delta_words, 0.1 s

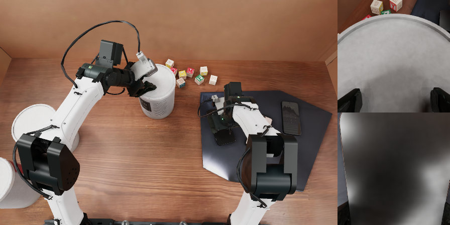R 208 828 315, -4 99 13, 97 0 25, 77. L -73 650 414, 66 68 32, 42 2 -91, 56. Camera 856, -1 91 41, 100 1 0

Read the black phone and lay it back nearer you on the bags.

R right 6 up 60 tipaway 14 cw 3 tipleft 2 close 14 L left 2 down 19 near 7 tipnear 3 tipleft 2 close 1
